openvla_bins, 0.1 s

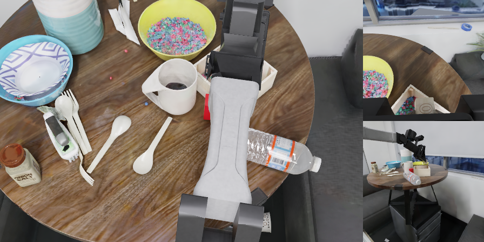R 126 -145 819, 23 -47 85, 97 14 -19, 28. Camera 761, 0 -49 -87

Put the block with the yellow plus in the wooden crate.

129 133 136 126 128 129 0
